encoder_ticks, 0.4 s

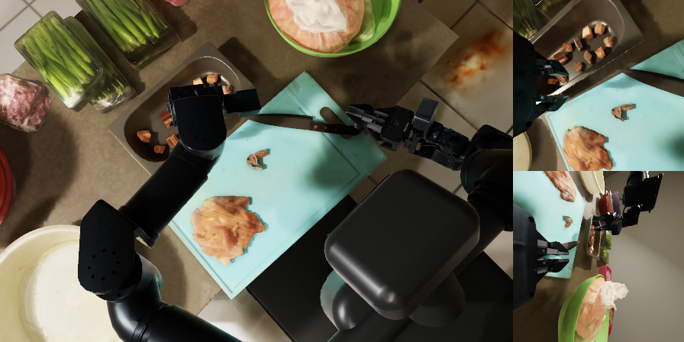R joints 72 -20 -15 -149 -22 3 9, 253 -234 132, 90 32 -28, 32 -95 -6, 8. L joints -80 21 -99 -97 -13 48 -87, 466 54 97, 3 15 -99, -87 50 5, 40. Camera 206 108 1012, 11 -11 -99, -68 -73 0
2869,1815,1874,356,1797,2078,2146,8,1132,2291,925,950,1903,2590,1061,40

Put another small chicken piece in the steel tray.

2869,1815,1874,356,1797,2078,2146,9,1160,2269,923,831,1931,2763,1104,34
